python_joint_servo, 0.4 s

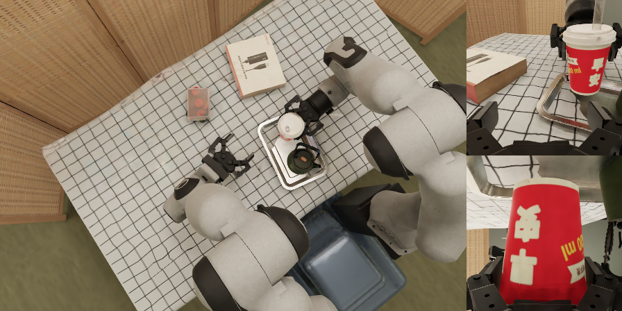R joints 29 36 -39 -132 82 82 -28, 425 -103 104, -9 96 -28, -100 -8 3, 70. L joints -14 29 17 -138 -100 99 119, 466 57 96, 21 -95 -24, -98 -22 0, 85. Camera 318 198 1198, 12 -9 -99, -55 -83 0
right.servo_j([0.498, 0.622, -0.683, -2.305, 1.437, 1.435, -0.492])
right.gripper.move(0.070)
left.servo_j([-0.243, 0.509, 0.292, -2.408, -1.741, 1.723, 2.082])
left.gripper.move(0.085)

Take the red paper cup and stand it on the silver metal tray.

right.servo_j([0.471, 0.675, -0.651, -2.292, 1.489, 1.440, -0.540])
right.gripper.move(0.071)
left.servo_j([-0.244, 0.485, 0.295, -2.428, -1.740, 1.726, 2.081])
